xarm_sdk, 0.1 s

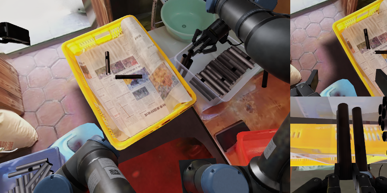R 537 -260 141, -43 74 -52, -86 -51 0, 21. L 367 309 425, 48 2 -87, 0 -100 -2, 88. Camera 69 4 760, 38 -5 -92, -6 -100 3
right.set_servo_cartesian([537.3, -260.5, 141.2, 179.9, 58.7, -59.7])
right.set_gripper_position(204)
left.set_servo_cartesian([367.5, 309.4, 425.3, -178.4, -28.9, -0.7])
left.set_gripper_position(850)

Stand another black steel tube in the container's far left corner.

right.set_servo_cartesian([534.8, -253.7, 133.7, 179.9, 58.7, -59.5])
right.set_gripper_position(1)
